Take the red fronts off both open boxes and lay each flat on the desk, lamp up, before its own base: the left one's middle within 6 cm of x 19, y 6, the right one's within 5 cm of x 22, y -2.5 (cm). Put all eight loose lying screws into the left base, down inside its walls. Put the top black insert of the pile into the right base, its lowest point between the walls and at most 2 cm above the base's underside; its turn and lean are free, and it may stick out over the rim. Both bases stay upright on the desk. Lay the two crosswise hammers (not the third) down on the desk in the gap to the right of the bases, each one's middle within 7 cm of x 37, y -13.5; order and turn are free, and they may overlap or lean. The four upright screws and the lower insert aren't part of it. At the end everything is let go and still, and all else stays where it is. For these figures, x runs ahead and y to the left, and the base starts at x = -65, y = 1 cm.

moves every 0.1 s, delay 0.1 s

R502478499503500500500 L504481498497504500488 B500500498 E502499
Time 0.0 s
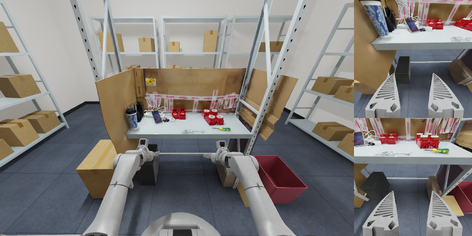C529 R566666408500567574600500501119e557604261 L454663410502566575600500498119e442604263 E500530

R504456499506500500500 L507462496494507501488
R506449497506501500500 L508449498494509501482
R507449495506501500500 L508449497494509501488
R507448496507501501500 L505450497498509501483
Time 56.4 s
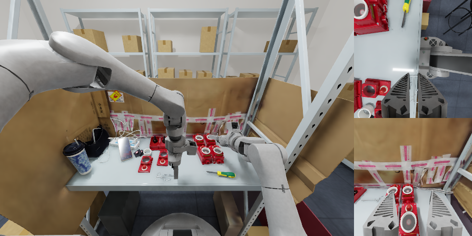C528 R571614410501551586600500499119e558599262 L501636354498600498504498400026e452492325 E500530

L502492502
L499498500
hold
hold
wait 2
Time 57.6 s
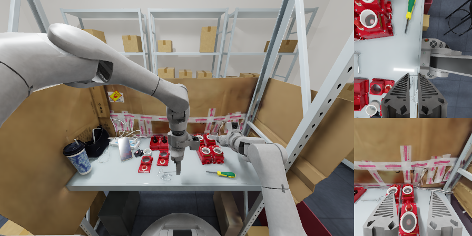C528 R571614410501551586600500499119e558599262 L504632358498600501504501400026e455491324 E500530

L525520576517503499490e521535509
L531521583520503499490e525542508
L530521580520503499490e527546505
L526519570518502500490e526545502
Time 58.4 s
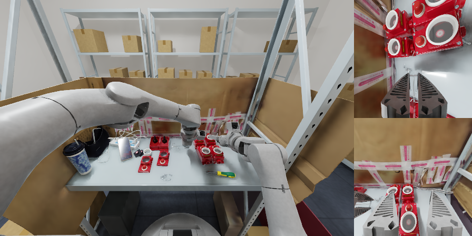C528 R571614410501551586600500499119e558599262 L519642414498588547499547412026e470517326 E500530

L504503502
L503501502
L502501501
L502501501
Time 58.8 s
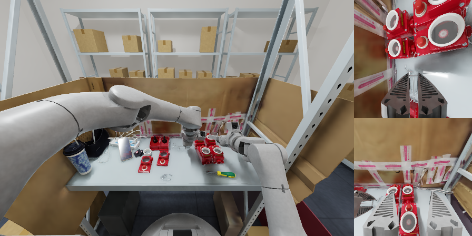C528 R571614410501551586600500499119e558599262 L520643415498588548499548412026e472519326 E500530

L502501501
hold
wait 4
L500506500
L501512500
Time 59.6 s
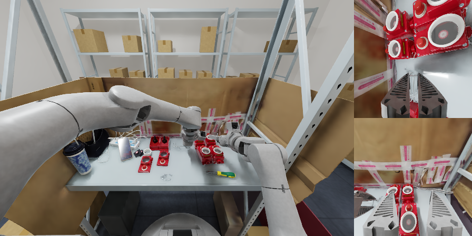C528 R571614410501551586600500499119e558599262 L520643416499587549498549413026e472519326 E500530

L501511500
L501507499
L500503500500500500514
L500501500500500500511
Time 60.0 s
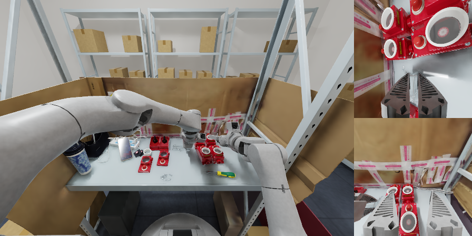C528 R571614410501551586600500499119e558599262 L520646415499587549498549413027e473521326 E500530

L500500501500500500507
hold
hold
hold
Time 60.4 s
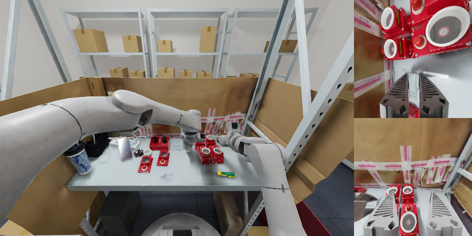C528 R571614410501551586600500499119e558599262 L520646416499587549498549413036e473521326 E500530

L500489499
L500478499
L498469494500499500514
L497467489500499500514
L497479494500499501508
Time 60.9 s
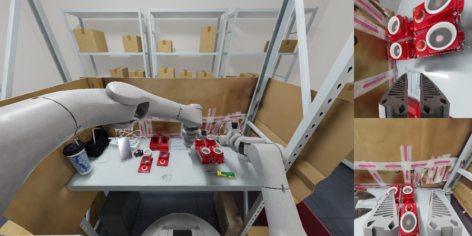C528 R571614410501551586600500499119e558599262 L521638413500587548498548413045e470516326 E500530

L497491500
L498498500
L498499500
L498500500
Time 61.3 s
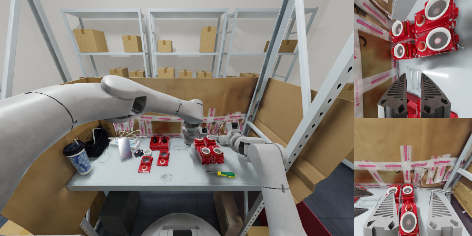C528 R571614410501551586600500499119e558599262 L521635413499587549498549413049e469513327 E500530

L498500499
L498500499
hold
hold
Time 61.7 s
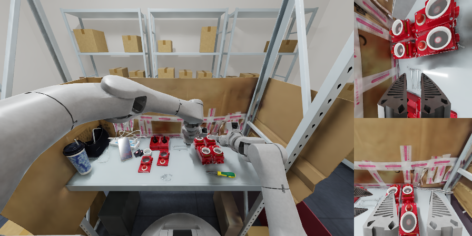C528 R571614410501551586600500499119e558599262 L520635413498587549498549413049e468512327 E500530

hold
L495503495498500500500e494498501
L480509482493500500500e484493503
L461516464487499501500e471486504
L448517448482499501500e461481504
L443516432479498500500e454478501
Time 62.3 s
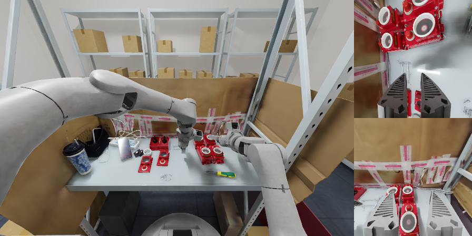C528 R571614410501551586600500499119e558599262 L509640400497593535498535407049e460509328 E500530

L445511422478497499500e452477497
L454504421479497498500e455479494
L467499432483497497500e463483493
L481497457489497497500e476490495
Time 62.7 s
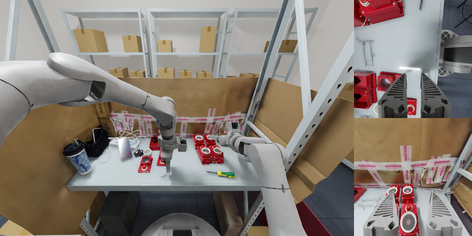C528 R571614410501551586600500499119e558599262 L488644368496600505502505400049e444501327 E500530

L494498484496499498500e490496498
L500500498
hold
hold
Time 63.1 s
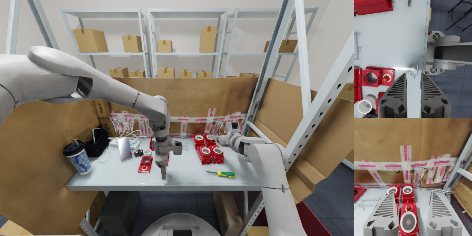C528 R571614410501551586600500499119e558599262 L485643360498600498504498400049e439499326 E500530

hold
L500509500
L498516500
L498515500
L499510501
L500507502
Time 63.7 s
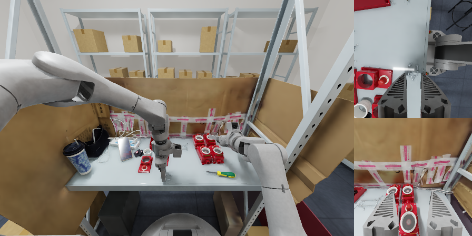C528 R571614410501551586600500499119e558599262 L485648360499600498504498400049e439501326 E500530

L500505502
L500504502
L500503502500500501495
L500502502500500501495
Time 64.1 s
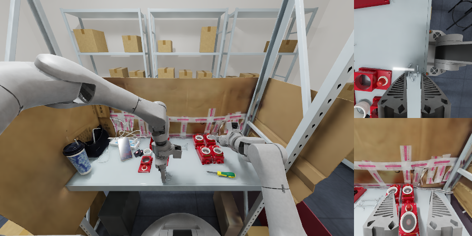C528 R571614410501551586600500499119e558599262 L485649360499600498504498400048e439502327 E500530

L499502500500500500493
L498501499500500500493
L499501500500500500493
L500501501500500500493
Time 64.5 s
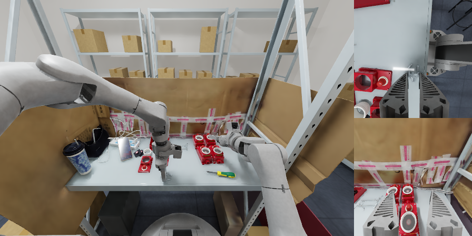C528 R571614410501551586600500499119e558599262 L485649360498600498504498400037e439503327 E500530

L500501501500500500493
L500500500500500500493
L500500500500500500493
L500500500500500500493
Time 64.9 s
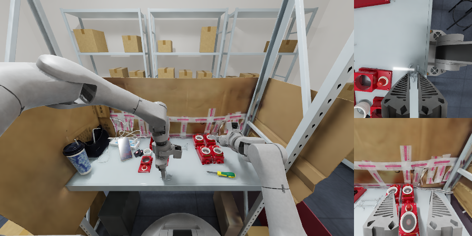C528 R571614410501551586600500499119e558599262 L485649360498600498504498400025e439503327 E500530

L500500500500500500493
L500500500500500500493
L500500500500500500493
L500500500500500500493
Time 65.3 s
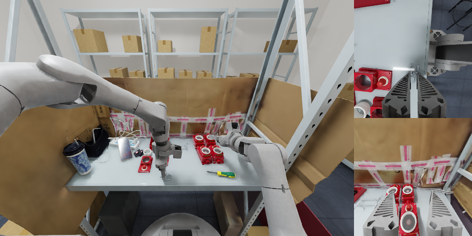C528 R571614410501551586600500499119e558599262 L485649360498600498504498400021e439503327 E500530

L500500500500500500507
hold
hold
L500498500
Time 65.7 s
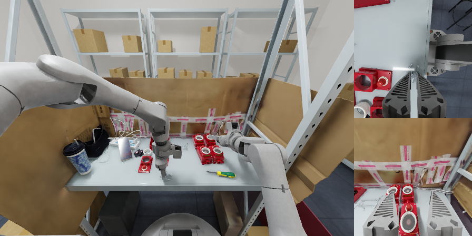C528 R571614410501551586600500499119e558599262 L485649360498600498504498400020e439502327 E500530

L500495500
L500489501
L500485500
L500489500
L500495500
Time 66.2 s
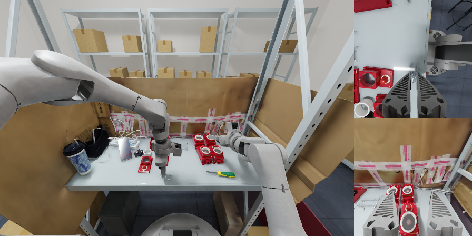C528 R571614410501551586600500499119e558599262 L484646360498600499504499400020e439500326 E500530

hold
hold
hold
hold
hold
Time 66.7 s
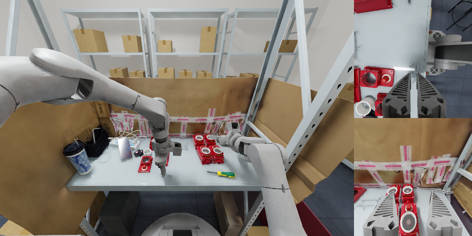C528 R571614410501551586600500499119e558599262 L484645360498600498504499400020e438499326 E500530

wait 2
L500486501
L499472503
L496466512
L494467519
L495481516
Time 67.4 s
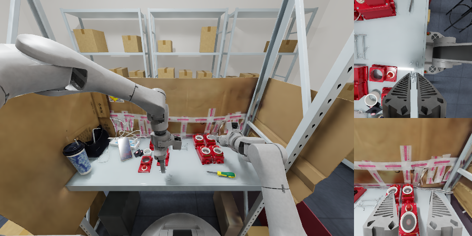C528 R571614410501551586600500499119e558599262 L484635362498600497504497400020e438493324 E500530

L499494509
L500500503
L500501502
L500501502
L500501502
L500501502
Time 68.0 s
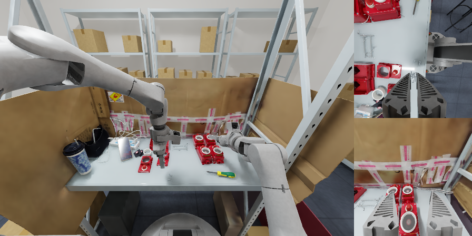C528 R571614410501551586600500499119e558599262 L483631364498600498504498400020e438491323 E500530

L500500502
hold
L499502509501500500500e501502501
L498505529504499499500e503507503
L495510551508497498500e504514506
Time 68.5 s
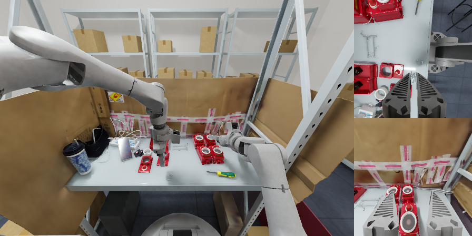C528 R571614410501551586600500499119e558599262 L483632369499600500504500400020e438492323 E500530

L489512570511497498500e506519508
L480513581513497499500e508523509
L472511581513497500500e508526508
L466509574512498501500e508526507
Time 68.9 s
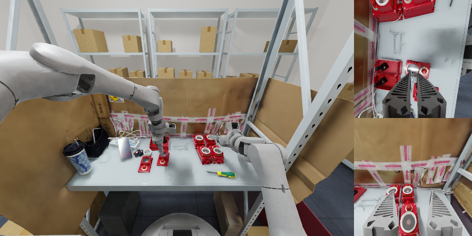C528 R571614410501551586600500499119e558599262 L476635399500598518508518402020e441499326 E500530

L465508561510499502500e508523506
L470505545508499503500e506519504
L482504525505500502500e504512503
L494503508e502506501
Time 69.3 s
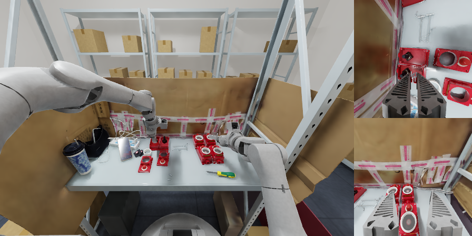C528 R571614410501551586600500499119e558599262 L463637423496595532509532406020e443506328 E500530

L500501502
hold
L501502499
L501502499
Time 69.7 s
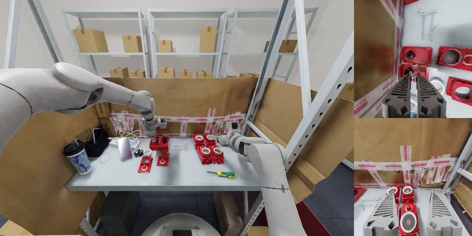C528 R571614410501551586600500499119e558599262 L462637425496594533508533406020e443507328 E500530

L501502499
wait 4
L501508499
L502516498
L502514498
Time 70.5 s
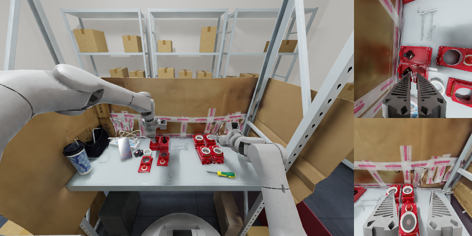C528 R571614410501551586600500499119e558599262 L462639424496594533508533406020e444508328 E500530

L502508499
L501502501500500500514
L501500501500500500508
hold
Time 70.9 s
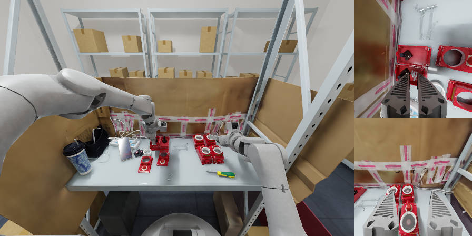C528 R571614410501551586600500499119e558599262 L462642424496594533509533406027e444511328 E500530

hold
hold
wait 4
L500489500
L500478500
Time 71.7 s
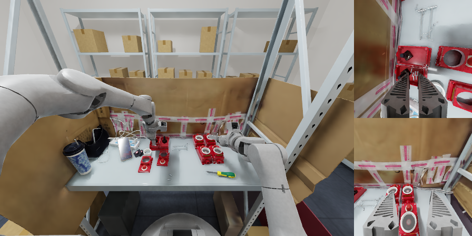C528 R571614410501551586600500499119e558599262 L463641424496594533508533406028e444509328 E500530

L499469491500500500523
L499465481500500500523
L496476488501499501512
L494490499
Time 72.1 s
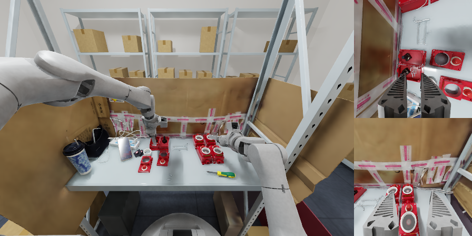C528 R571614410501551586600500499119e558599262 L464631419497595532507532406049e439501326 E500530

L495499500
L496500500
L496500500
L496501500
L497501500
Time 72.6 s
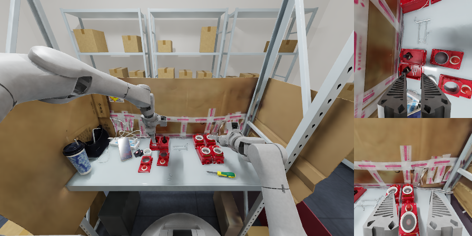C528 R571614410501551586600500499119e558599262 L463629419496594533508533406050e439499326 E500530

hold
hold
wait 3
L510505489497502500500e502499500
L535516459492508499500e506498501
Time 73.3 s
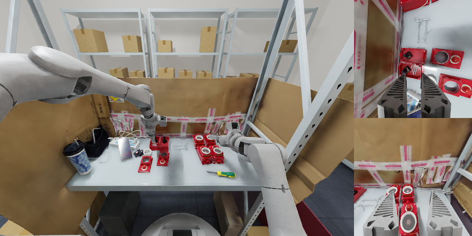C528 R571614410501551586600500499119e558599262 L463630418496595532508532406050e439499326 E500530

L561527421485514500500e511496501
L567530393481518501500e515495501
L559526382480519502500e515494501
L539518394483517503500e514495500
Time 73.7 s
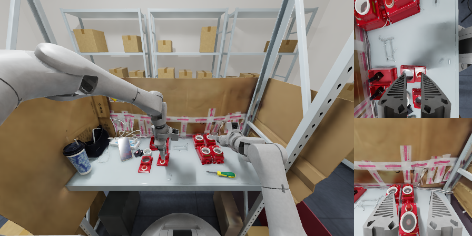C528 R571614410501551586600500499119e558599262 L485640384500599512489511401050e443498326 E500530

L522509430489512502500e509496500
L509502471496505501500e504498500
L503500494
L503499500
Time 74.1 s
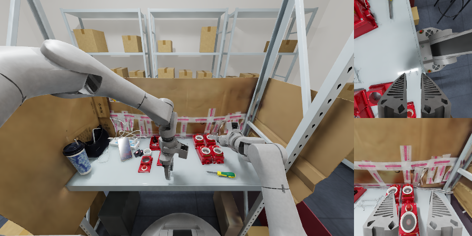C528 R571614410501551586600500499119e558599262 L492644360498600499476498403050e446496326 E500530

L503499500
L503499500
L503499501
hold
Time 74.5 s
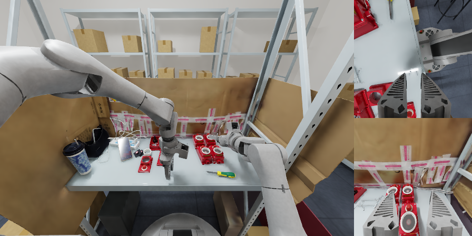C528 R571614410501551586600500499119e558599262 L492644360498600499476498403050e446496326 E500530

hold
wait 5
L499509500
L497519501
L498517501
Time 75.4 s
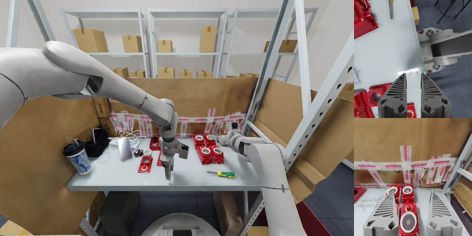C528 R571614410501551586600500499119e558599262 L492645360498600499476498403050e446497326 E500530

L499510500
L500506501
L499505501
L499503501500501500495
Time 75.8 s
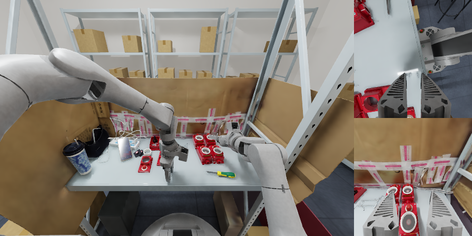C528 R571614410501551586600500499119e558599262 L492649360498600499476498403050e447500327 E500530

L499502501500501500495
L499502500500500500491
L499501499500500500491
L499501500500500500491
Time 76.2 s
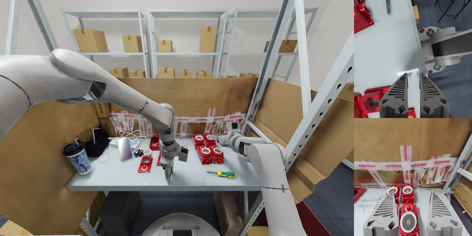C528 R571614410501551586600500499119e558599262 L492649361498600499476498403039e447501327 E500530

L499501500500500500491
L500501500500500500491
L500500500500500500491
L500500500500500500491
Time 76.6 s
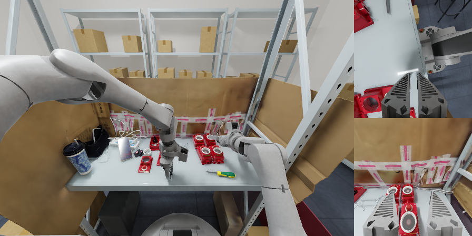C528 R571614410501551586600500499119e558599262 L492649361498600499476498403023e447501327 E500530

L500500500500500500491
L500500500500500500492
L500500500500500500494
L500500500500500500495
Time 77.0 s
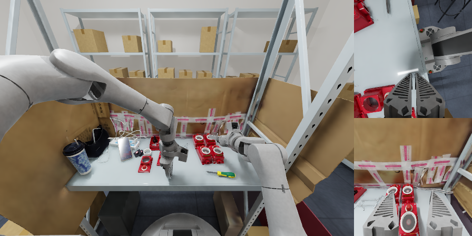C528 R571614410501551586600500499119e558599262 L492649361498600499476498403009e447501327 E500530

L500500500500500500495
L500500499500500500495
L500500499500500500495
L500500500500500500495
